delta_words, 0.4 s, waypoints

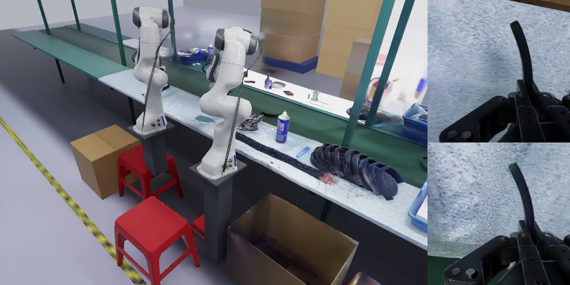R 66 869 1818, 0 100 2, -82 -1 57, 8. L -456 876 2080, -3 100 -1, -83 -2 56, 8. Camera 1675, 0 54 84, 100 0 0

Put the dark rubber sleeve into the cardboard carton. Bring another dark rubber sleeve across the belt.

R right 70 up 107 near 90 tipnear 3 cw 9 tipleft 5 close 8 L right 144 up 8 ccw 1 tipright 2 close 8
